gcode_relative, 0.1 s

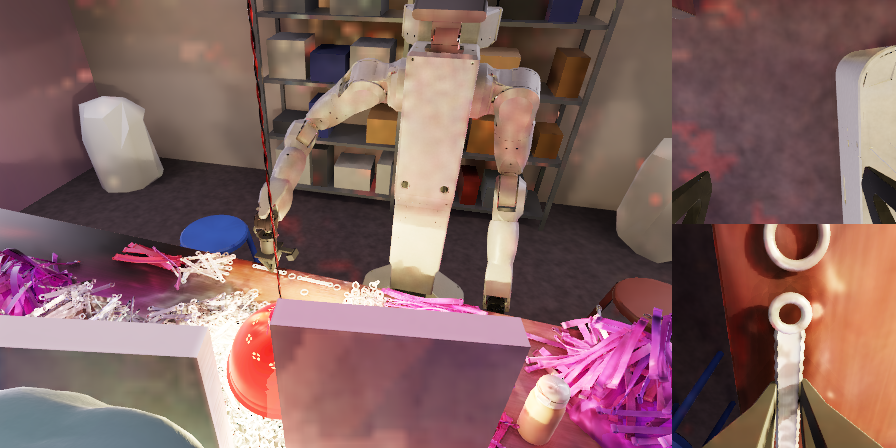R 244 -497 16, -1 1 -100, 100 -5 -1, 14. L 116 333 -320, 18 8 -98, -12 -99 -10, 89. Base. Camera 1266 34 986, -79 -22 -57, -27 96 0

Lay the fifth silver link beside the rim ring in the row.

T1 G91 G1 X1.2 Y-0.3 Z0.3 A-0.1 B-0.1 C-0.2 S0.4
